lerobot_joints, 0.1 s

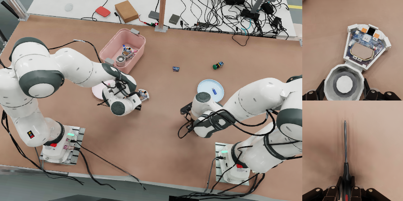R joints 50 1 7 -168 8 158 10, 143 -290 19, -16 -12 -98, 63 -78 0, 19. L joints -46 20 -11 -141 91 157 -135, 268 125 17, 45 -7 -89, -16 -99 -1, 66. Camera -184 -28 1122, 41 3 -91, 10 -99 2
{"right_j1.pos": 50.2, "right_j2.pos": 1.0, "right_j3.pos": 6.9, "right_j4.pos": -168.1, "right_j5.pos": 8.0, "right_j6.pos": 158.1, "right_j7.pos": 9.9, "right_grip.pos": 21, "left_j1.pos": -45.7, "left_j2.pos": 19.9, "left_j3.pos": -11.1, "left_j4.pos": -141.3, "left_j5.pos": 90.9, "left_j6.pos": 157.3, "left_j7.pos": -134.5, "left_grip.pos": 75}

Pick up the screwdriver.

{"right_j1.pos": 49.4, "right_j2.pos": -2.4, "right_j3.pos": 6.3, "right_j4.pos": -165.4, "right_j5.pos": 4.1, "right_j6.pos": 151.1, "right_j7.pos": 6.4, "right_grip.pos": 0, "left_j1.pos": -45.7, "left_j2.pos": 19.9, "left_j3.pos": -11.0, "left_j4.pos": -141.3, "left_j5.pos": 90.9, "left_j6.pos": 157.3, "left_j7.pos": -134.5, "left_grip.pos": 30}
